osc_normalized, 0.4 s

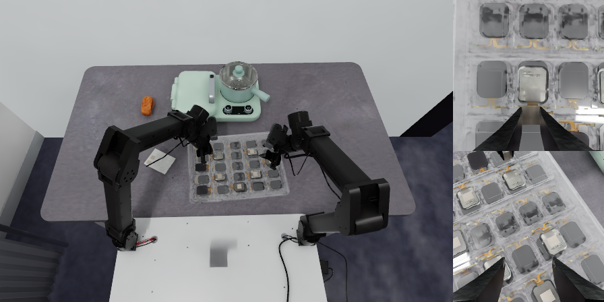R 283 -171 125, 24 56 -79, 92 -39 0, 43. L 326 27 52, 3 -41 -91, -100 -10 1, 16. Camera -145 -11 916, 48 -3 -88, -3 -100 2

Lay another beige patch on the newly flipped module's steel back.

[0.000, 0.000, 0.000, 0.000, 0.000, 0.000, 0.02, 0.000, -0.105, -0.065, 0.001, 0.000, -0.042, 0.77]
